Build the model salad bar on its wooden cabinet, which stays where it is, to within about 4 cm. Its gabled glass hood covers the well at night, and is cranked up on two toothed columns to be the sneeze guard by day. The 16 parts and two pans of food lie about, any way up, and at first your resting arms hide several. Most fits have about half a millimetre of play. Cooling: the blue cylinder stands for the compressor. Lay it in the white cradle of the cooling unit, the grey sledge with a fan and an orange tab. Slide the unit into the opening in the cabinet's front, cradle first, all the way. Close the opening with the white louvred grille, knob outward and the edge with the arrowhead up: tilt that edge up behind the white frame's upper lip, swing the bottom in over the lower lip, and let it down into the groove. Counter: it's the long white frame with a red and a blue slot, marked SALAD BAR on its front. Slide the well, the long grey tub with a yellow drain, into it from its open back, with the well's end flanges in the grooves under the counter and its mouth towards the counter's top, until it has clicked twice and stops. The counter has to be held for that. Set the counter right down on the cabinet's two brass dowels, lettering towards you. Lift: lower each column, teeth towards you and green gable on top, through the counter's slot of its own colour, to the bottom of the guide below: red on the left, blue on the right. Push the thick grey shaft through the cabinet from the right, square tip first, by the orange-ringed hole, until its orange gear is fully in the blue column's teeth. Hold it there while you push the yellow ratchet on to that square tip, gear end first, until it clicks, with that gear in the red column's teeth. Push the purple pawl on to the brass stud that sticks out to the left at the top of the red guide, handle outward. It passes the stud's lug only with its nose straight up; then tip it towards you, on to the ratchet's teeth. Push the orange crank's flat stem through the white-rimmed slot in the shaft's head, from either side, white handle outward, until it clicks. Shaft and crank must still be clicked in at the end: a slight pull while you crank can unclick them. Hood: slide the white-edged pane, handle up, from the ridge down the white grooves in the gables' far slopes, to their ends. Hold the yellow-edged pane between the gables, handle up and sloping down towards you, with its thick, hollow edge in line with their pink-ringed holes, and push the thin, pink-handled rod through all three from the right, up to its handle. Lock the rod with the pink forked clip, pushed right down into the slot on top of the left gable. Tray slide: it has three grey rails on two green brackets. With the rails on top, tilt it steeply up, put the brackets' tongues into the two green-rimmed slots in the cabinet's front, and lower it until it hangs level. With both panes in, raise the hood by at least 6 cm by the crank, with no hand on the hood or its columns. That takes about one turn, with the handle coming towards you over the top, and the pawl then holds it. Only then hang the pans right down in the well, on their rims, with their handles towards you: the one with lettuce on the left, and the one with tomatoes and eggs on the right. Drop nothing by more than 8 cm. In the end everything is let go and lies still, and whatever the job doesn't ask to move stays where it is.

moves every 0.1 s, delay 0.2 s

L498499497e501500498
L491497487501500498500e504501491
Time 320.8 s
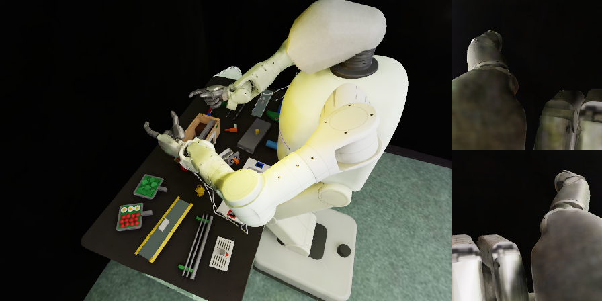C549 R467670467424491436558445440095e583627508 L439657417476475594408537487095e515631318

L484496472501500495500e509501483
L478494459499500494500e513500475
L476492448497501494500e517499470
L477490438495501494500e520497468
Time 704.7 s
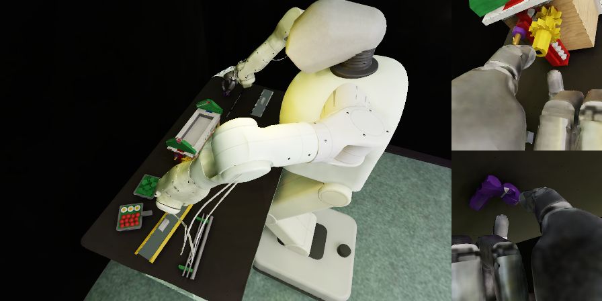C549 R499710538471596496521502402025e574605509 L457691380505512599513598488026e507595325

R498504499e489498493
R498504500e488497492
R497502499
R499503499
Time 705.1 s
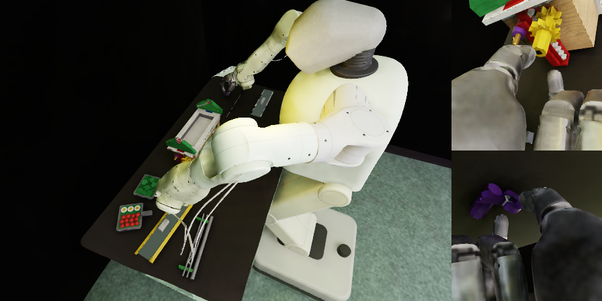C549 R499712538471596496520502402025e572606507 L457691380505512599513598488026e507595325

R499503500
R499503499
R499503499e491498493
R498503500e489498492
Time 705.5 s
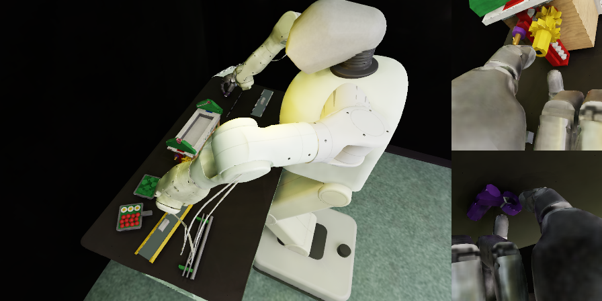C549 R498713538471596497520503402025e570606506 L457691380505512599513598488026e507595325

R497502499
R499503499
R498502500500501500487
R496501500500501500487
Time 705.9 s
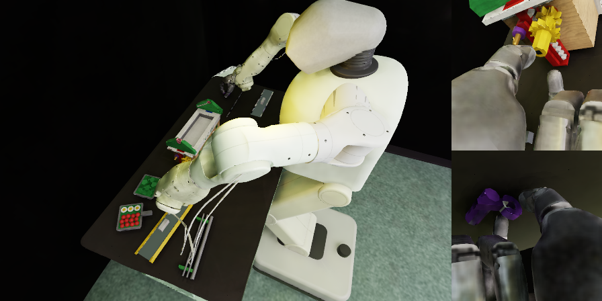C549 R498714538471596496520503402025e567606504 L457691380505512599513598488026e507595325

R497501499500500500495
R499501499499500500490e494498496
R500500500499500500489e495497496
hold
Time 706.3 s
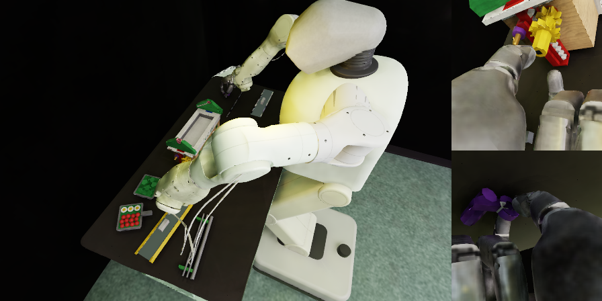C549 R497715538471596497519502402009e567607503 L457691380505512599513598488026e507595325

hold
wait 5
R500497500
R500493500
R500481499499500500496
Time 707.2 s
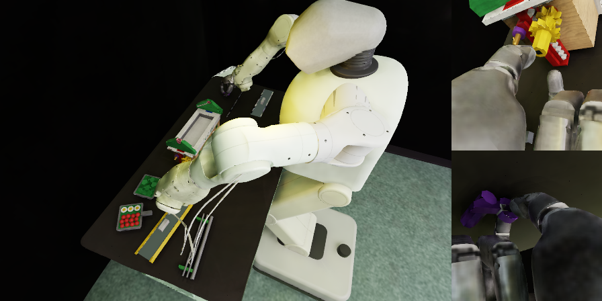C549 R497715538471596496520502402006e566605502 L457691380505512599513598488026e507595325

R500471498497500500496
R498472495490499501496
R498477490483498501496
R498478489481498501496e513484507
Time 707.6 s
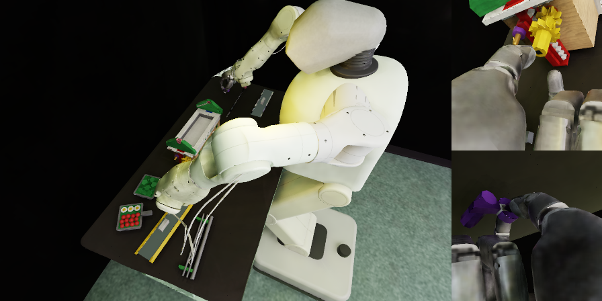C549 R496706536471595491520497402006e568599504 L457691380505512599513598488026e507595325

R498478489482498501496e512487506
R497479489482499501496
R498480489481499501496
R498481488481499502496
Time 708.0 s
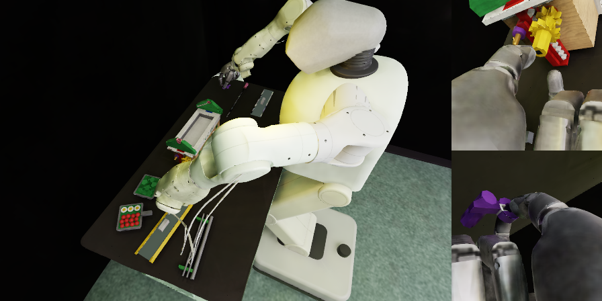C549 R495697531470589464523471407006e574593508 L457691380505512599513598488026e507595325

R498481489482500502496
R498481489482500501496
R498482488481500501496
R498483488481500501496
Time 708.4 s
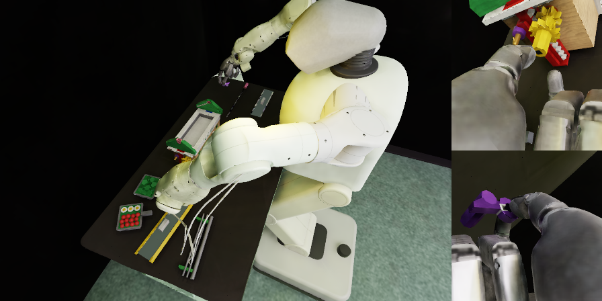C549 R494688526469574441525446419006e578593510 L457691380505512599513598488026e507595325

R498483488482501501496
R498483488482501502496
R499483489481501502496
R499483489481502501496
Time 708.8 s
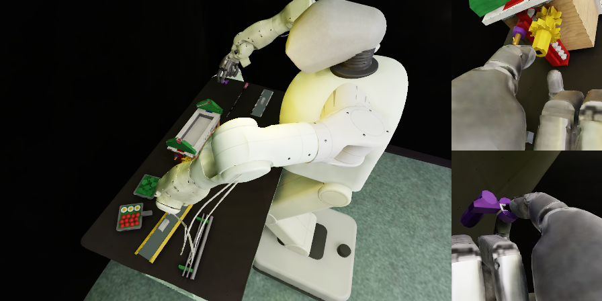C549 R493680520467554422526426438006e580595511 L457691380505512599513598488026e507595325

R499484488482502501496
R498484488482502501496
R499484488482503501496
R499484488482503502496
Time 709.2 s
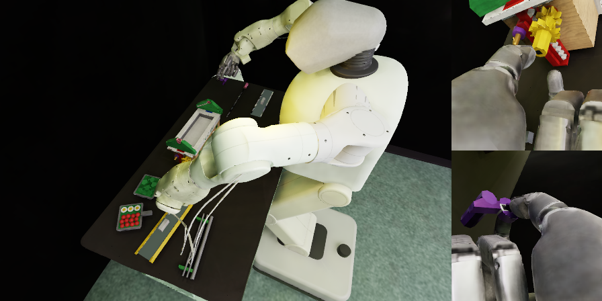C549 R492672515464529411527412460006e581598512 L457691380505512599513598488026e507595325

R499484488482503502496
R498485488482504501496
R498485488482504501496
R499485488482504501496
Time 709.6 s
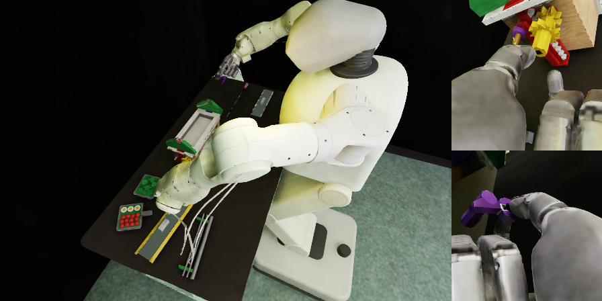C549 R491665509459503409528405484006e582600513 L457691380505512599513598488026e507595325

R499485488482504501496
R499485488482505501496
R499485487482506501496
R499485488483506501496
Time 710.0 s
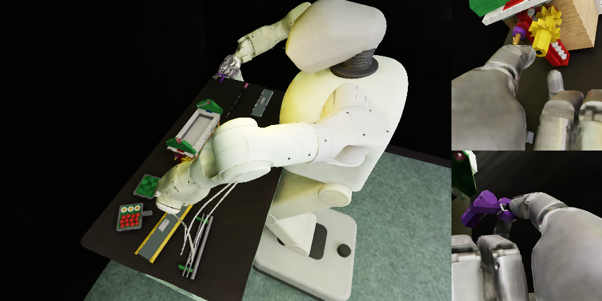C549 R490657504453478414529405509006e584602514 L457691380505512599513598488027e507595325

R498486488483506502496
R498486488483507502496
R498485488483507501496
R498485489483508501496
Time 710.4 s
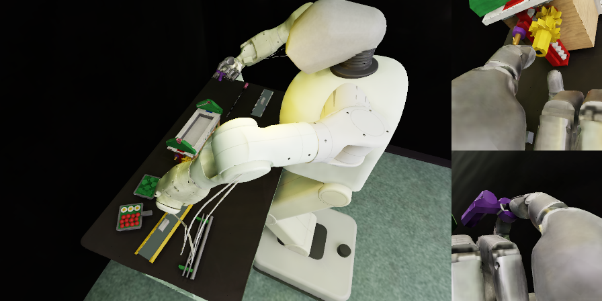C549 R489651498447455428533411531006e588603515 L457691380505512599513598488027e507595325

R498486488483508501496
R499486488483508501496
R498486488483508501496
R498486488484509501496
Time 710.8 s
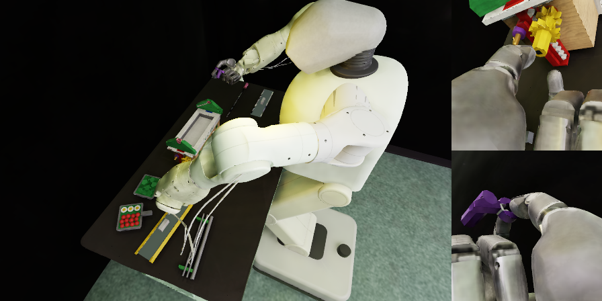C549 R488644493441438449539422549006e591604516 L457691380505512599513598488027e507595325

R498486487484509500496
R498486487484509500496
R498486487484510501496
R498486487484510501496
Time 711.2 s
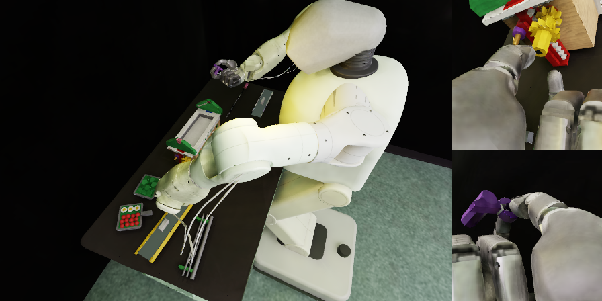C549 R487638488436428474548436561006e594604517 L457691380505512599513598488027e507595325

R498486486485510501496
R498486486485510501496
R498487486485510500496
R498487486485511500496
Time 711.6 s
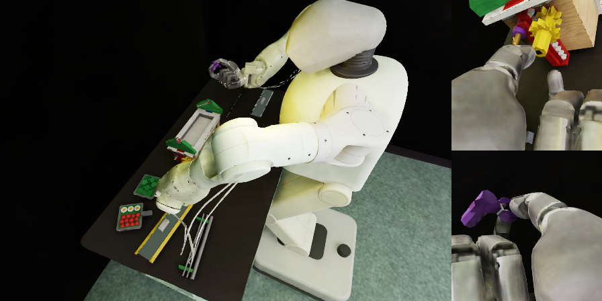C549 R486631482435424502558452566006e592605516 L457691380505512599513598488027e507595325

R497486485485511501496
R497487485485511501496e484511494
R498488485486512500496e483513492
R498489484486512500496
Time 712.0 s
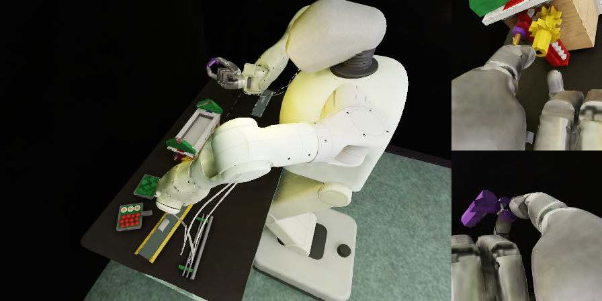C549 R485625477439427530570468564006e587608514 L457691380505512599513598488027e507595325

R497489487486509501496
R498494490492507500496
R501502498498506498496e535594473
R503506508499506498496e526559480
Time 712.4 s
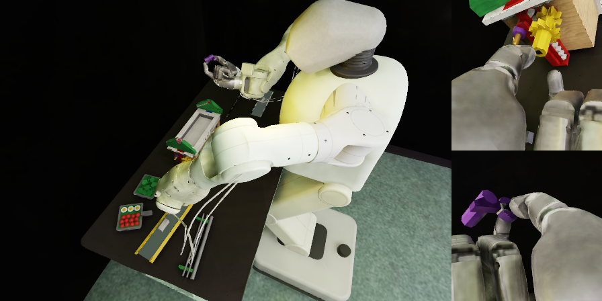C549 R484620470444434551578480560006e584620511 L457691380505512599513598488027e507595325

R503507510500504498496e514523491
R501502502
hold
hold
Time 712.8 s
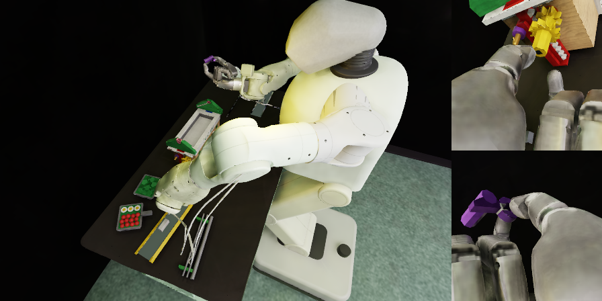C549 R484621470446436554580480556006e592640505 L457691380505512599513598488027e508594325

L502485505501501505500
L503469510501502510500
L502463511502503511500
L502464510502503511500
L503463512502503513500
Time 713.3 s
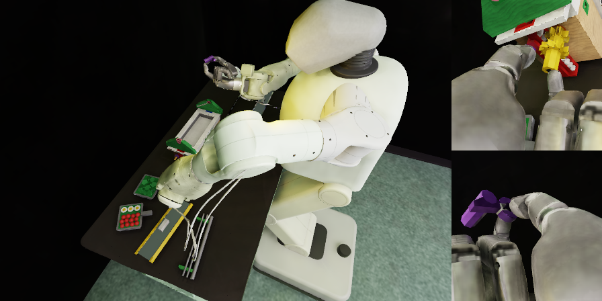C549 R484621470446436554580479556006e592640505 L458683383506511599503599489027e509588324

L503461514502504515500
L504461515503504516500e515481483
L505461517503504517500e515485481
L504461517503504518500
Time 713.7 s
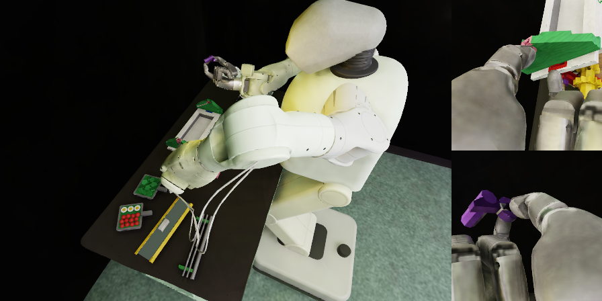C549 R484621470446436554580479556006e592640505 L459667388510510599483598492027e514577320

L504463517503505518500
L504466516503505517500
L505467517503505517500
L505468517502505517500e509495491
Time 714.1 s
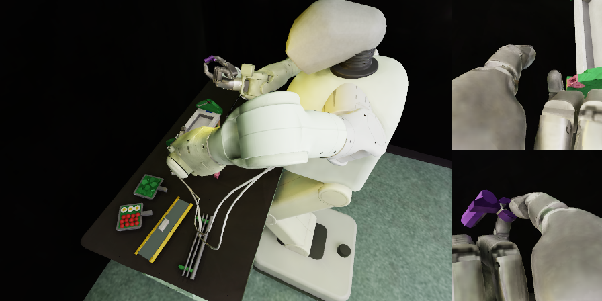C549 R484621470446436554580479556006e592640505 L461651396514508599457590499027e520571315

L505469517502504517500e508498490
L504471517504504517500
L505473517503505518500
L506475517502505518500
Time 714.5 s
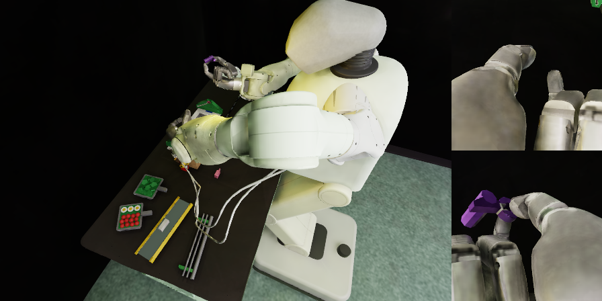C549 R484621470446436554580479556006e592640505 L463637403519509598435576505027e523568313

L505475517503505517500e501501497
L505477517503505517500e499504496
L505480517503504517500
L505481517503504517500
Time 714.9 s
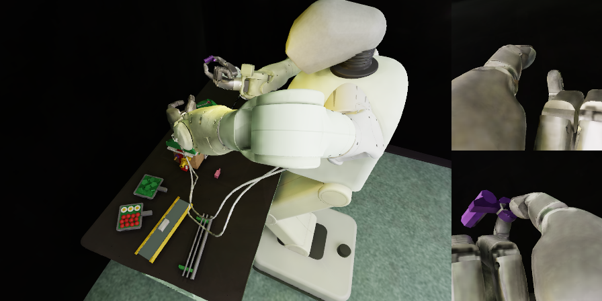C549 R484621470446436554580479556006e592640505 L465626411523511597418556514027e524566313

L506482517503505517500
L506484517502505517500e494508500
L505485518502505517500e493512498
L504486516503504517500
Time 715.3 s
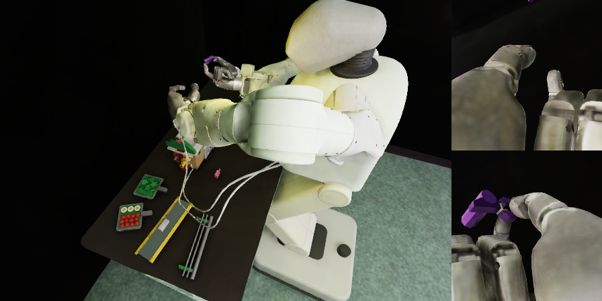C549 R484621470446436554580479556006e592640505 L468618418527513595408532522027e523566315

L505488517503505517500
L504491515502504515500
L504494513502503512500e492514499
L504494512502504511500e492518495
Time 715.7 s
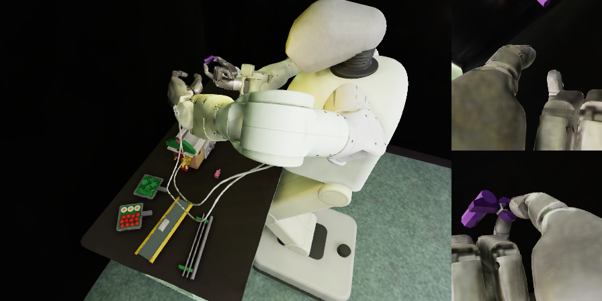C549 R484621470446436554580479556006e592640505 L469612425529517594404507529027e520569316

L502495510502503511500
L503495512502503512500
L504496512502503511500e493512502
L504497512502503512500e492516500
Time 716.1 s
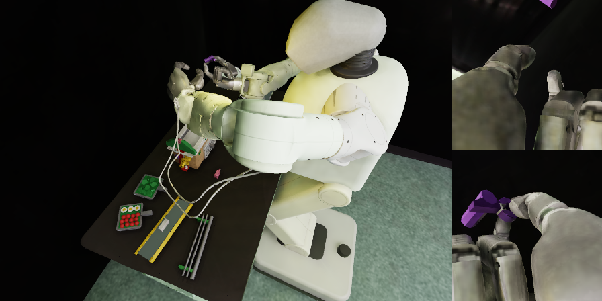C549 R484621470446436554580479556006e592640505 L471609430531520593406489533027e517573317

L502498511502503512500
L503498511501503511500
L504499511502503511500e493513504
L504500513502504513500e491518504
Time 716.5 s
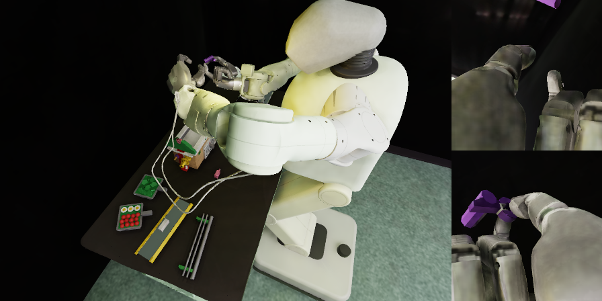C549 R484621470446436554580479556006e592640505 L472608435531523592412472537027e514577320

L502501510502503510500
L504501511502503510500
L504502511502503511500
L504503511501503511500e493517504
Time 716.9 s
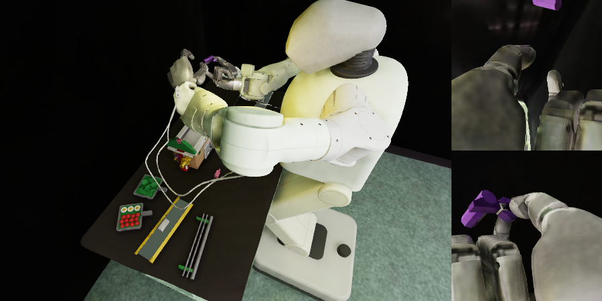C549 R484621470446436554580479556006e592640505 L474607440532526591420456540027e511582322

L502502507501502506500e495520498
L500504504501501504500
L502505506501502506500
L502505507501502507500
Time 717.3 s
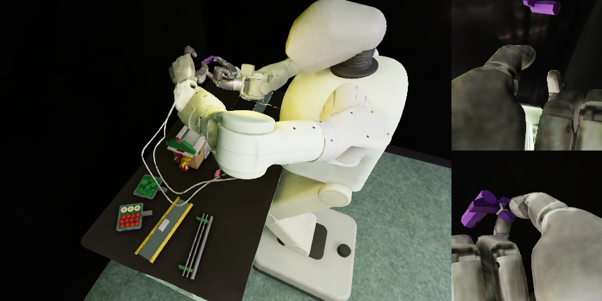C549 R484621470446436554580479556006e592640505 L475608444531528591427446542027e509587325

L502504506501501506500e496516502
L502504506501501505500e496519499
L500504504501501504500
L501503503500501504500
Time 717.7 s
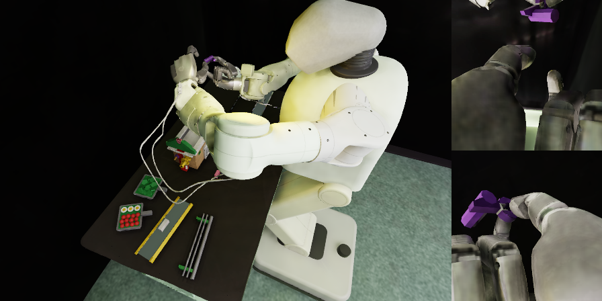C549 R484621470446436554580479556006e592640505 L476610447531530590434438543027e508590327

L501503503500501503500
L501504503501501503500e498513500
L502504503501501503500e498516499
L500504502
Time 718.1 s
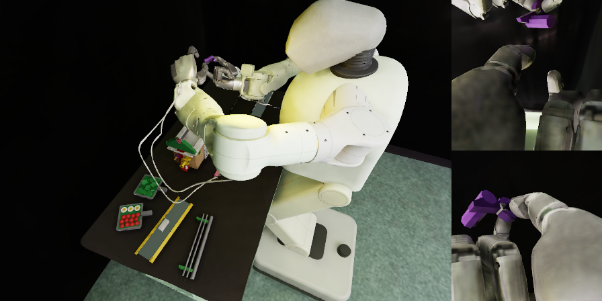C549 R484621470446436554580479556006e592640505 L476611448530531590438434543027e507593328

L500503502500501502500
L501503503500501503500
L501503503e499511500
L501503502500501502500e499513499
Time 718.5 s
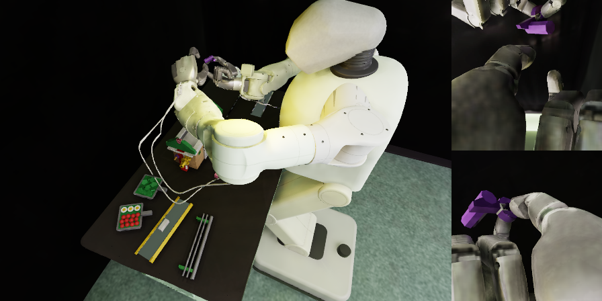C549 R484621470446436554580479556006e592640505 L476612449530531590441432544027e506597328

L500503501500500502500
L501503502501500503500
L501503503501501503500
L501503503
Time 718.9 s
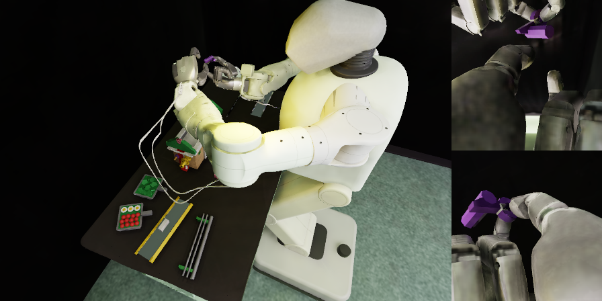C549 R484621470446436554580479556006e592640505 L477613450530532590444430544027e506600328

L501503502500501502500e500512500
L501502501e500511499
hold
hold
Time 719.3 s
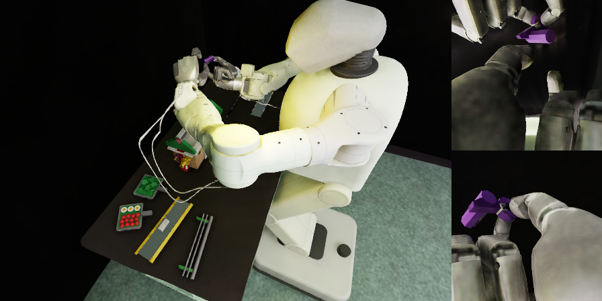C549 R484621470446436554580479556006e592640505 L477614451530533590447428544027e506602329

hold
L500502505
L501504509
L502505509
L502505508
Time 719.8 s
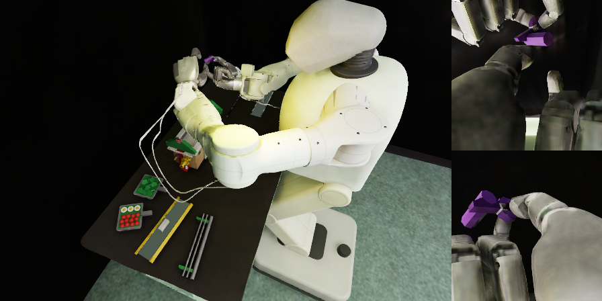C549 R484621470446436554580479556006e592640505 L477615452530533590447428544027e506603330

L502504508e499513505
L502504507e500514504
L501504506501500499500
L501502504
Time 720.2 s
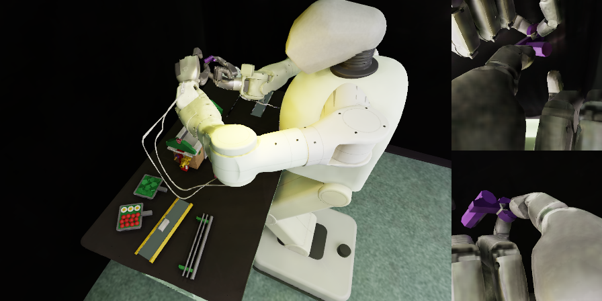C549 R484621470446436554580479556006e592640505 L478616456530533590447428544027e505606333

L502502504
L502502504
L502502504
L501502504
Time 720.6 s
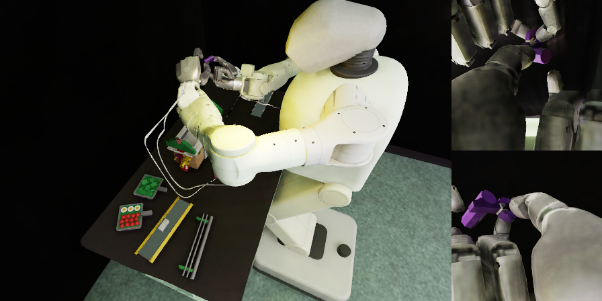C549 R484621470446436554580479556006e592640505 L478617457530532590446428543027e505608334

L501502504e501509502
L502502504e501510501
L501502503
L501501503
